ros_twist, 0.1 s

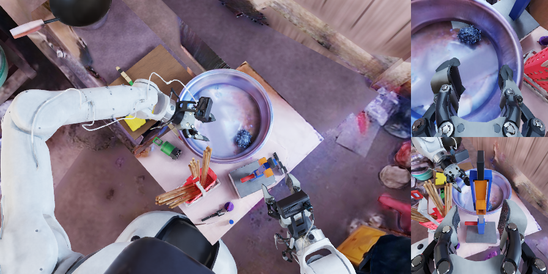R 397 -113 324, 56 79 -26, 82 -58 0, 62. L 471 129 126, 20 -80 -56, -95 -30 9, 55. Camera 236 -1 1176, 19 12 -97, 51 -86 0

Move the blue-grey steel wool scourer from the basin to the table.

right_twist: {linear: {x: 0.000, y: 0.000, z: 0.000}, angular: {x: 0.00, y: 0.00, z: 0.00}}
right_gripper: {position: 0.063}
left_twist: {linear: {x: 0.102, y: -0.093, z: -0.057}, angular: {x: 0.60, y: 0.02, z: -0.03}}
left_gripper: {position: 0.056}
